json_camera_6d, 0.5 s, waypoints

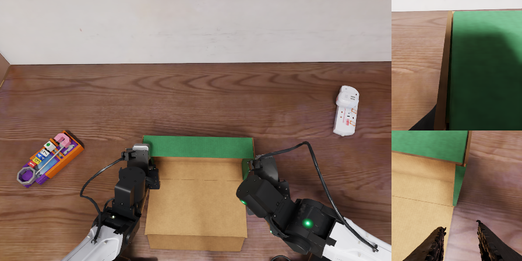R 160 136 698, -4 -21 98, 98 -20 -1, 31. L -142 79 777, 5 -57 82, 100 3 -4, 9. Camera 818, -1 -50 -87
{"right": {"position": [0.160, 0.136, 0.698], "rotation": [-0.192, -0.957, -0.217, 0.981, -0.196, -0.007], "gripper": 0.031}, "left": {"position": [-0.142, 0.079, 0.777], "rotation": [0.004, -0.820, -0.572, 0.999, 0.035, -0.042], "gripper": 0.009}}

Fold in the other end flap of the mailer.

{"right": {"position": [0.150, 0.196, 0.716], "rotation": [-0.411, -0.874, 0.257, 0.908, -0.370, 0.194], "gripper": 0.032}, "left": {"position": [-0.145, 0.078, 0.780], "rotation": [0.023, -0.826, -0.562, 0.999, 0.044, -0.024], "gripper": 0.000}}
